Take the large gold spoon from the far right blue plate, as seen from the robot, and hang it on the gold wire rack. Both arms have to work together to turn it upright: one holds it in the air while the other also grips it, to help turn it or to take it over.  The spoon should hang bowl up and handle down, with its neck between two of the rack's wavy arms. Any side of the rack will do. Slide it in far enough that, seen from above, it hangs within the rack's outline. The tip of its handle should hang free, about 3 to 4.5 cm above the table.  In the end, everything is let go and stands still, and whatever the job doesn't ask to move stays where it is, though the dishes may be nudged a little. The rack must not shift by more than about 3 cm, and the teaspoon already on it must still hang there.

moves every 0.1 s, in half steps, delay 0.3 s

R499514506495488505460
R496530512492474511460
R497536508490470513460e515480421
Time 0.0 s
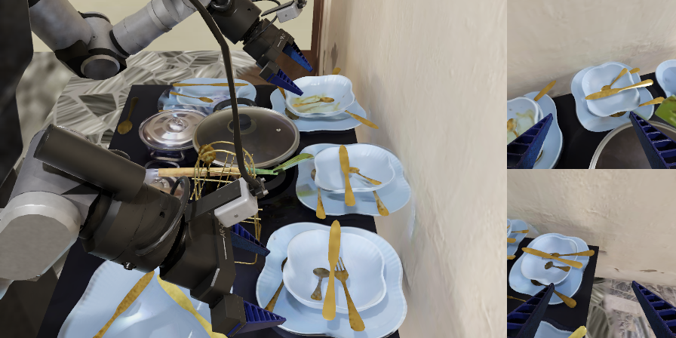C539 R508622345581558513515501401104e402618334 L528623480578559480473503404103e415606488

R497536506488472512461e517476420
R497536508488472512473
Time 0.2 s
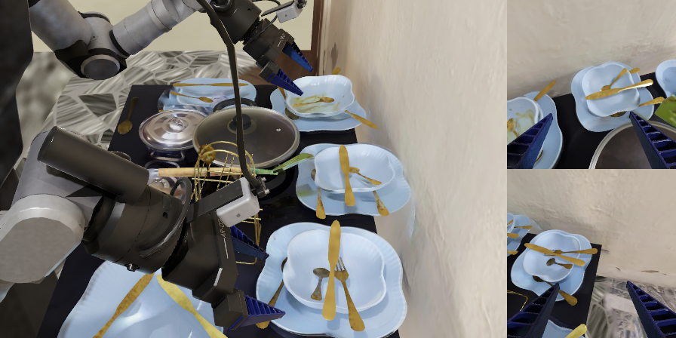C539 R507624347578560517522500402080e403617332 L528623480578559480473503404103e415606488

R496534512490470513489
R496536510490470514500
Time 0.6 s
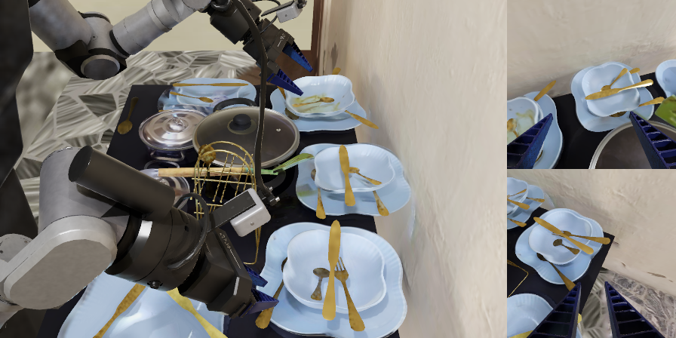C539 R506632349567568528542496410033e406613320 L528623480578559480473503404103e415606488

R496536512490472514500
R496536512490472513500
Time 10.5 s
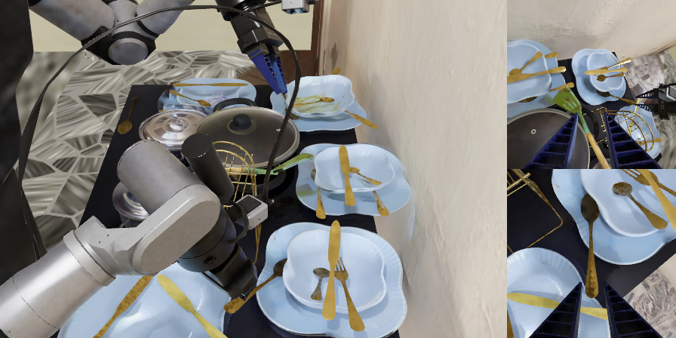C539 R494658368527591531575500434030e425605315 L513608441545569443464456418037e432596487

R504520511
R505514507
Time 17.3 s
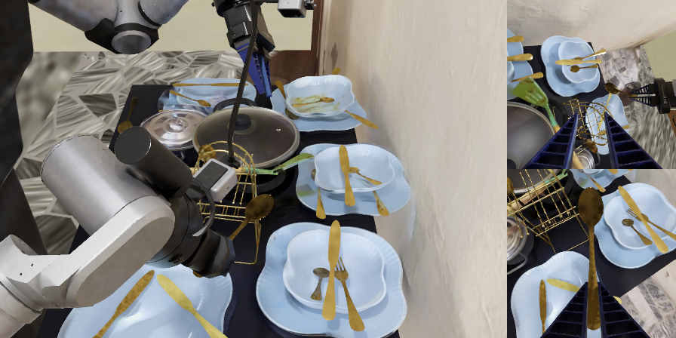C539 R487633366529578556582509444014e417590292 L505603429531565431466439428037e434592491

R496490499511496492490 L480486464490506511500
R495484507516494486490 L470482448483508515500
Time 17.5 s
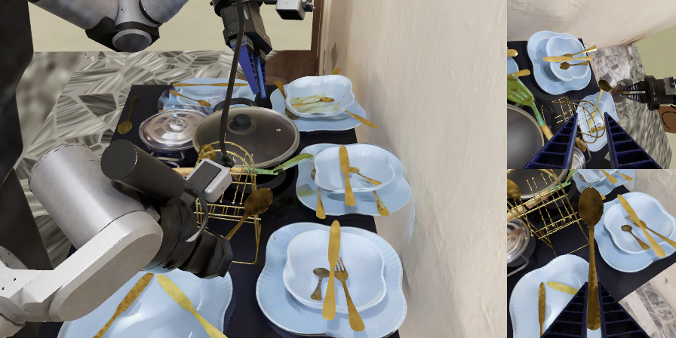C539 R487631366532573561584508446014e413590291 L501601424526562426467434433037e435591491

R495486505516496488490 L468484448483510517500
R492484509516496486490 L473490453485508516500e507496497
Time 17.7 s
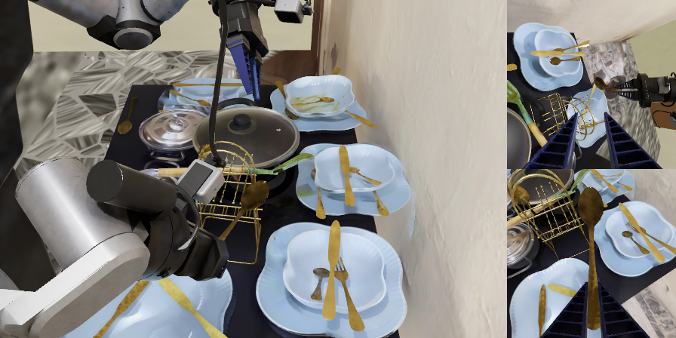C539 R486629366533569565585507448014e409591290 L499599421521561424469430436037e436590491

R492484513517496485490 L481496456488506512500e504496501
R490488511516496490490 L487504467494504509500
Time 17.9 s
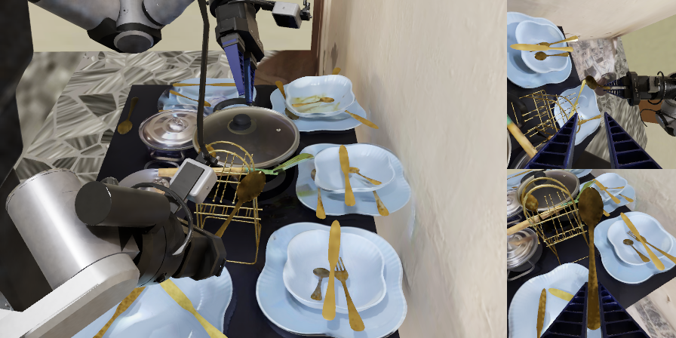C539 R486628367535563569587506451014e405592290 L496597415515557419471424441037e437591489

R495490507511496492490 L494508473495504507500
R497492504509498493490 L498512477495502503500
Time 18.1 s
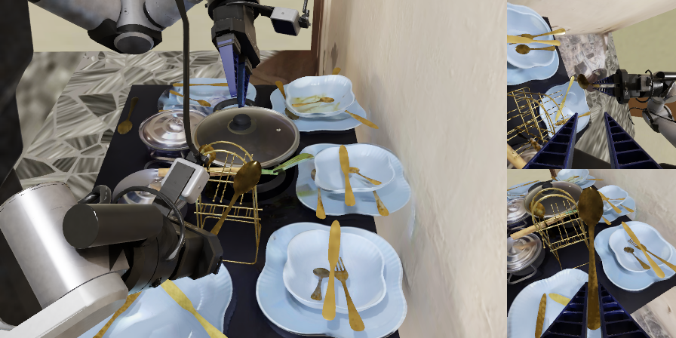C539 R485626368537557574588504453014e402594291 L493596410510553416474420447037e437591488

R495494505509498495490 L499512482497502504500
R497496504507500495490 L498512486
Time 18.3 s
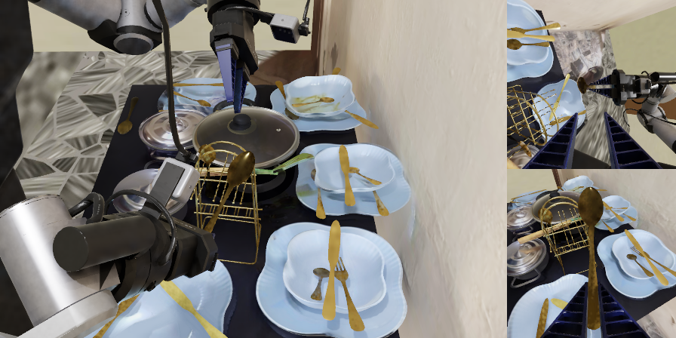C539 R484624370537552577589503455014e399595292 L492596407507551414476418449037e438591488

R500498502505500497490 L500510488498500502500
R498496502505498497490 L500508490
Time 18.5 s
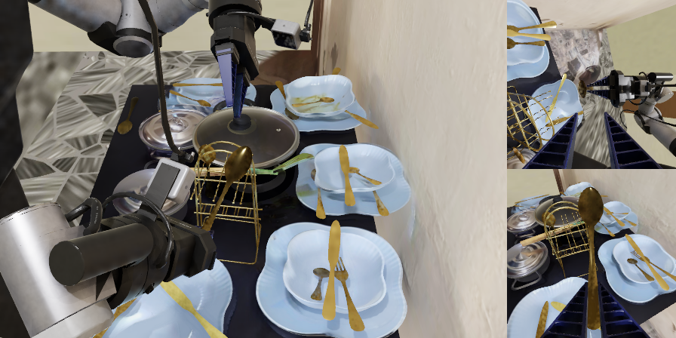C539 R483623370537548579590502456014e397596293 L492597405506550414476417450037e438592486

R498496502505498497490 L500510490500500502500
R498498502505500497490 L500510490499502504500
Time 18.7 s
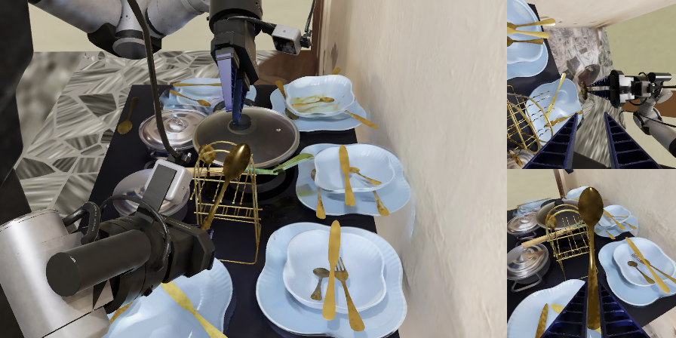C539 R483623371538546580590502456014e396597293 L492598404505549413477416451037e438592485

R500498502 L501508492
L501504496
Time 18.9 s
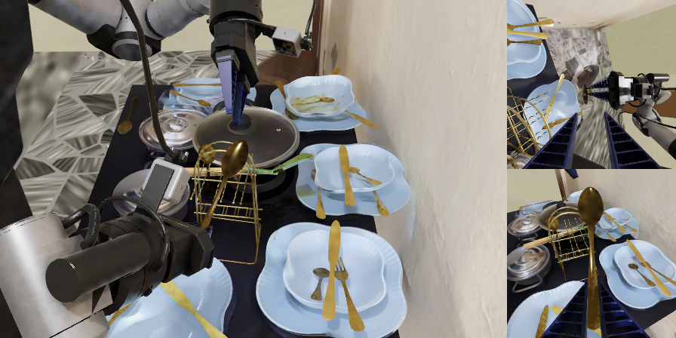C539 R483622371538544581591501458014e395597294 L492599402505549413477416451037e438593485

hold
hold
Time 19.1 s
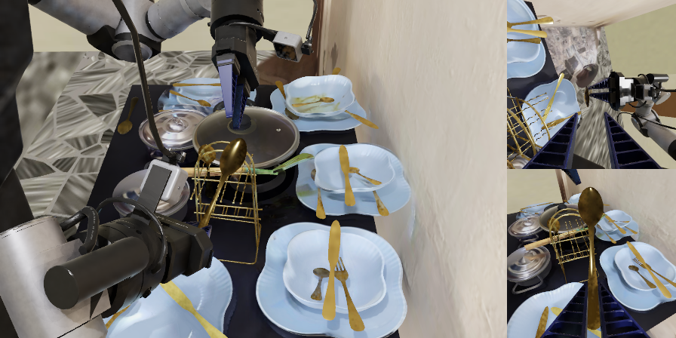C539 R483622371538543582591501458014e395597294 L492599402504549413478415452037e438593484

hold
hold
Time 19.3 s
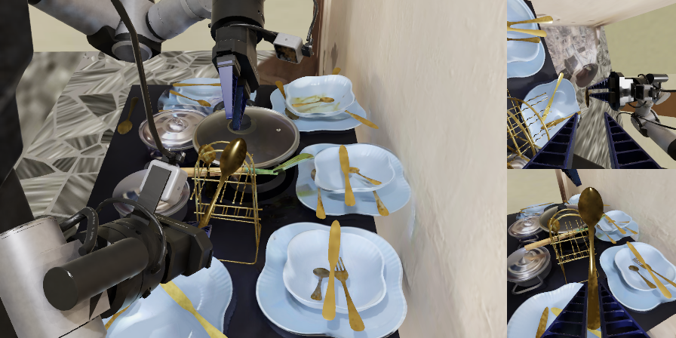C539 R483622372538543582591501458014e395598294 L492600401504549413478415452037e439593483

hold
L501512484
L501522468
L498526465
L499522471
L500518478
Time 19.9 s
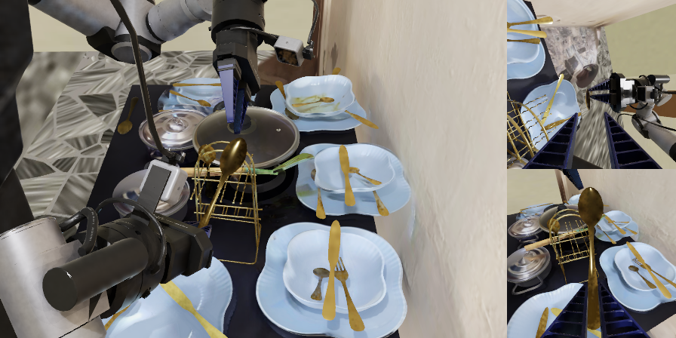C539 R483622372538542582590501457014e394598294 L492601399504549413478415452037e439594482

L500512490
L499510492
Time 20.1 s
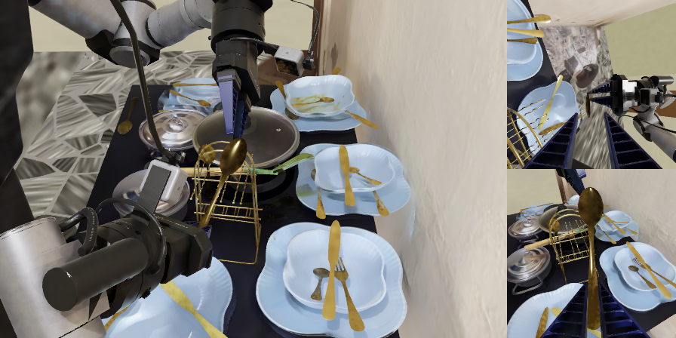C539 R483622372538542582590501457014e394598294 L492603395504549413478415452037e439595480

L500510490
L498510488
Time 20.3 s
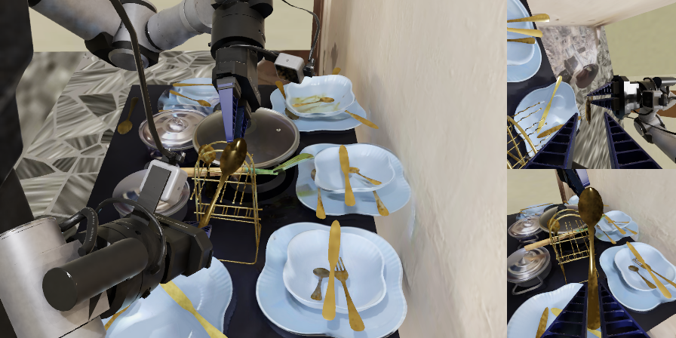C539 R483622372538542582590501457014e394598294 L492605393504549413478415452037e439595479

L500510490
L500510490
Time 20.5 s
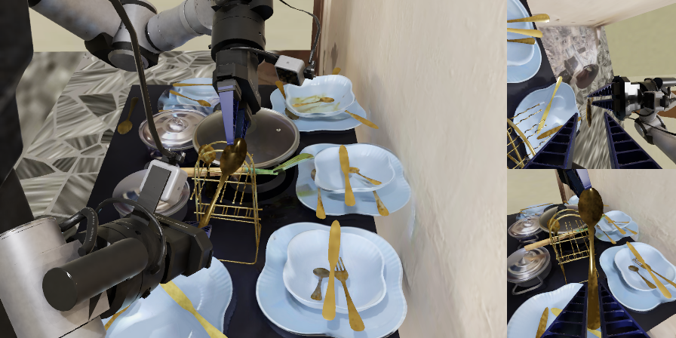C539 R483622372538542582590501457014e394598294 L492606392504549413478415452037e439596479

L500510488
L499508492
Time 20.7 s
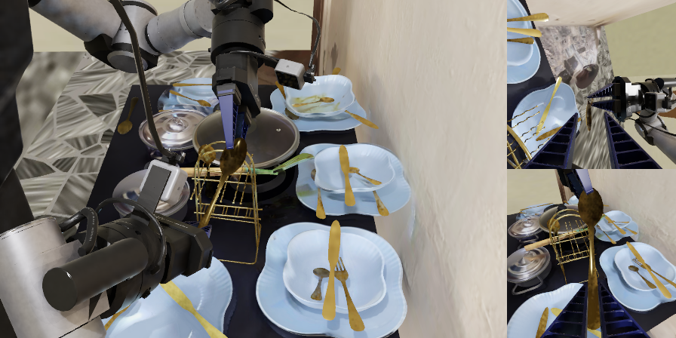C539 R483622372538542582590501457014e394598294 L492606391504549413478415452037e439596478

L498504498
hold
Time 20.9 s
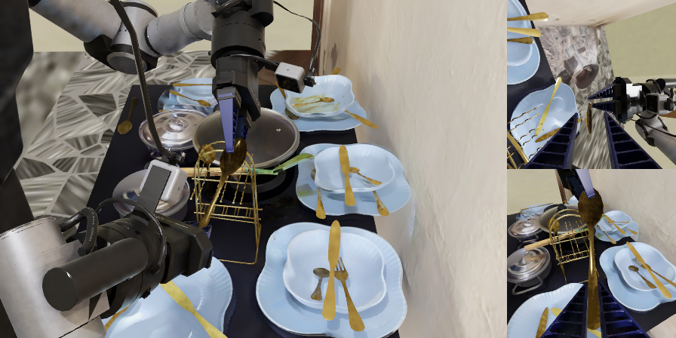C539 R483622372538542582590501457014e394598294 L492607390504549413478415452037e439596477

hold
hold
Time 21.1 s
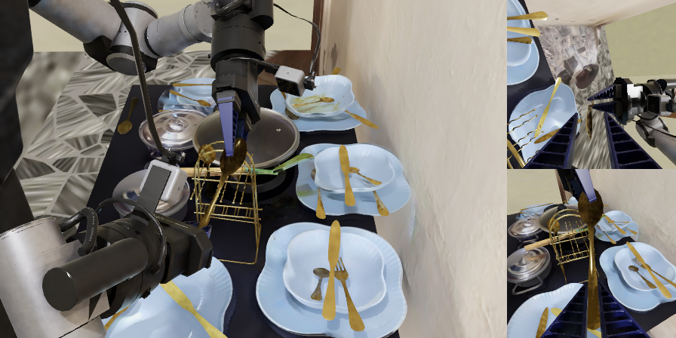C539 R483622372538542582590501457014e394598294 L492608389504549413478415452037e439597477

L500502502498500500464
L500502502498500500464
L500500502500500502478
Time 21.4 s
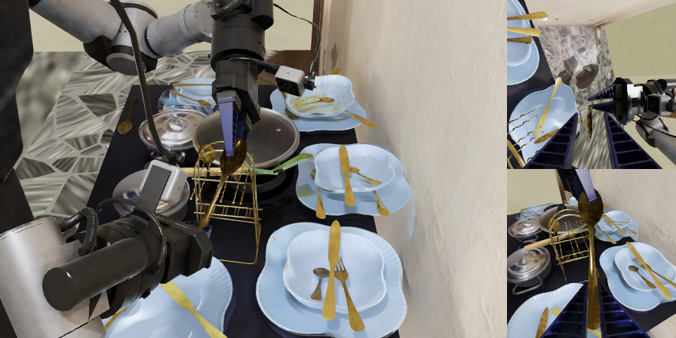C539 R483622372538542582590501457014e394598294 L492608389504549413478415452037e439597477

hold
hold
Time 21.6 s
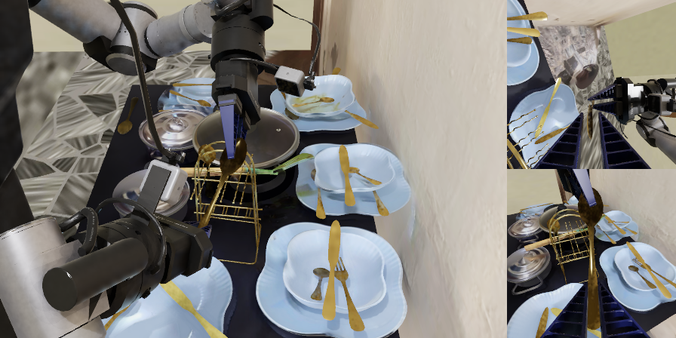C539 R483622372538542582590501457014e394598294 L492608389504548413477415452014e439597477

hold
hold
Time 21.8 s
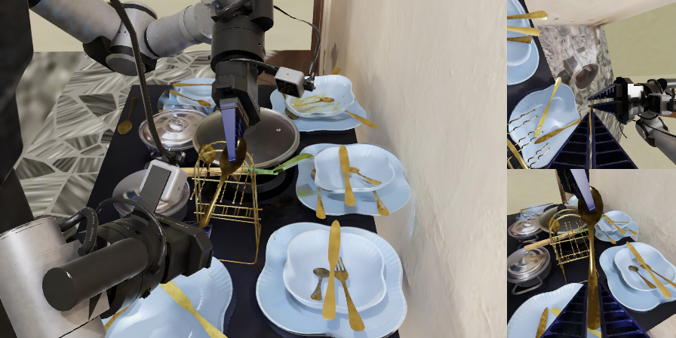C539 R483622372538542582590501457014e394598294 L492608389504548412478415452005e439597477

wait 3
R500500498500500498538
R500500498500500498538
R500500500502500500529
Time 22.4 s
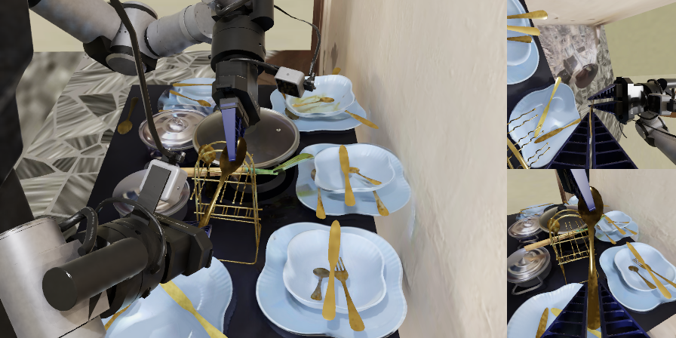C539 R483622372538542582590501457014e394598294 L492608389503548413478415452005e439597477

R500500500502500500510
hold
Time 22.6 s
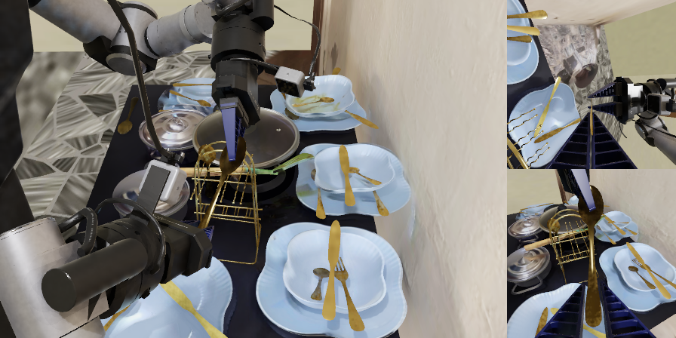C539 R483622371539542582591500458032e394598294 L492608389503548412478415452004e439597477

hold
hold
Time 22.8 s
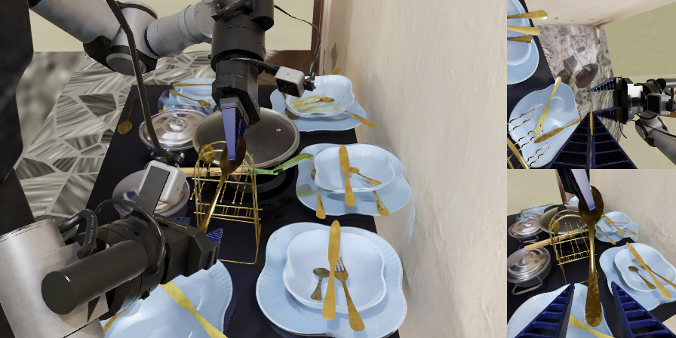C539 R483622371538542582591500458050e394598294 L492608389503548412478415452004e439597477

hold
R497496493
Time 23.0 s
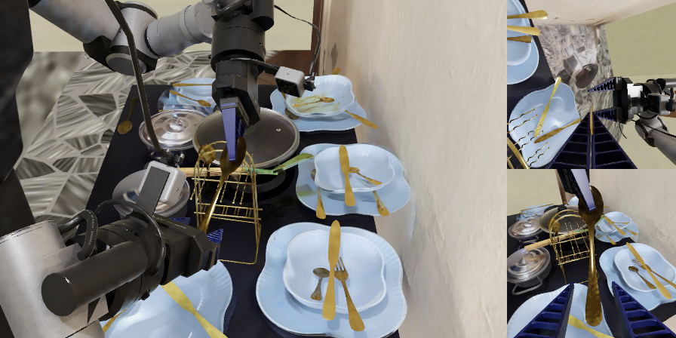C539 R483622371538542582591500458051e394598294 L492608389503548412478415452004e439597477

R494492485
R491492482 L494504497508508491497
R490494484 L487506496515516482497
R490500488 L481506495520520479497
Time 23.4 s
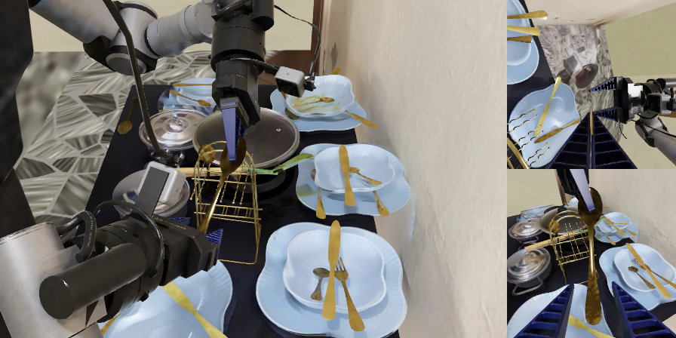C539 R482621371539541583590501457051e393598294 L492608389503548412478415452004e439597477

R489504490 L481506495520520479497
R487508494 L481506495520522479497
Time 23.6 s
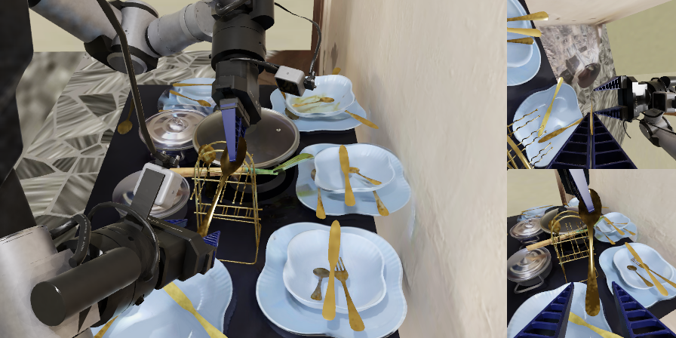C539 R482621369539541583590501457051e392597294 L492609389503551414473418450004e440596477

R486510498 L479508494520522479497
R486510500 L479508494520522477497
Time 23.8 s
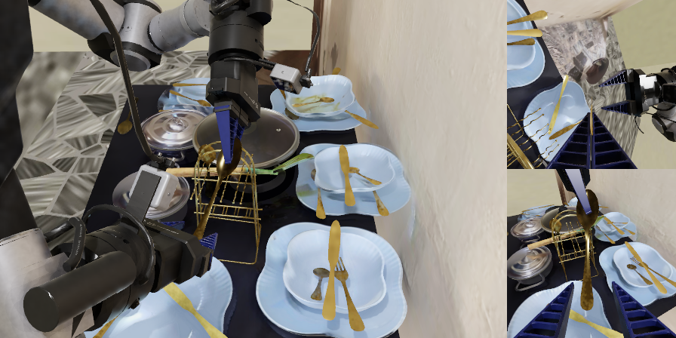C539 R481621368539541582590501457051e391597293 L490609389501557418463424447004e442594477

R488510500 L478510496520522477497
R488510500 L480510497520522479497
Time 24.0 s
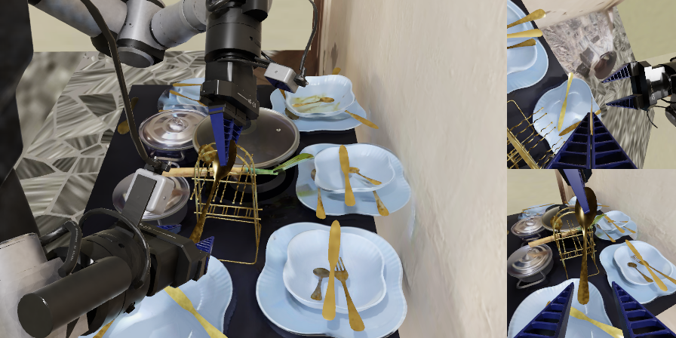C539 R480622367539541582590500457051e389596293 L489610389500563422454431445004e444592476

R488510500e486512514 L480510499522522479497
R488510500e488512514 L480510499522520479497
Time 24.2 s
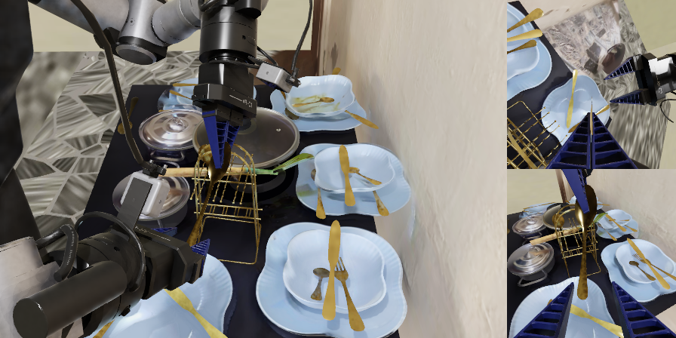C539 R478623367539542582590501457051e388597294 L487611388499568427444439444004e445590476

R488510500 L480512499520520479497
R488512498 L479514503518522479497e513472510
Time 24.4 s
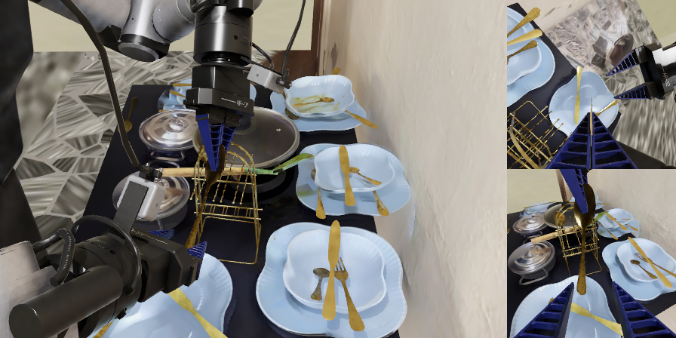C539 R477624367539541582590501457051e387597294 L485612388499572431438445444004e447588475

R488512498 L479516503518522479497e514468512
R490512500 L481518505519520481497
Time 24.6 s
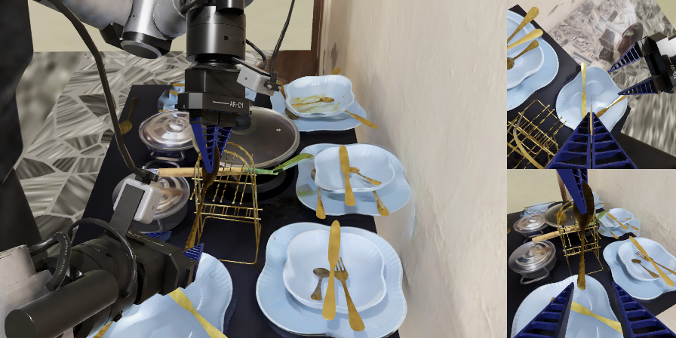C539 R476625367539541583590501457051e385598296 L483613388501578438428457445004e449586474

R490510500 L479518503519520481497
R492506501 L481516505517518481497
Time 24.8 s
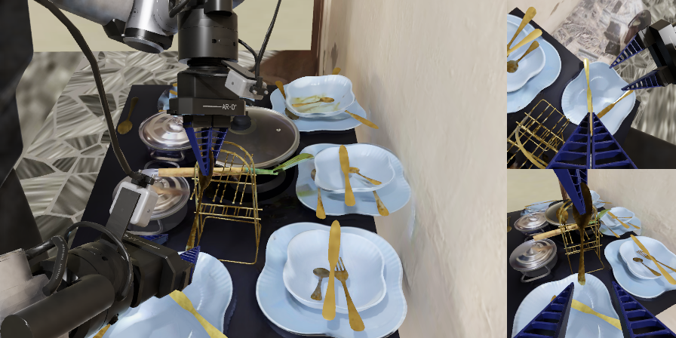C539 R475626367538541583591501458051e384598296 L482615389503582443421466448004e450583475

R496502501 L481514505515516484497
Re500508510 L485512504512514488497e511474506
